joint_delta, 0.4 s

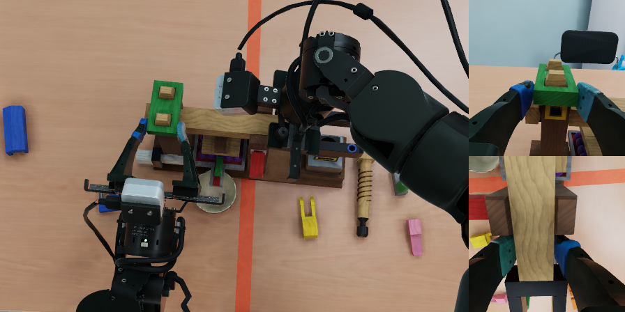R joints 56 20 -74 67 47 39 -63, 320 -49 124, 3 17 -98, 100 -8 2, 28. L joints 7 -10 29 62 -20 17 -53, 303 98 158, 98 -8 18, -8 -100 0, 36. Camera 44 4 914, 29 1 -96, 3 -100 0

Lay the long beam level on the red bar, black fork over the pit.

R500500500500500500500472 L496505499487497496493515
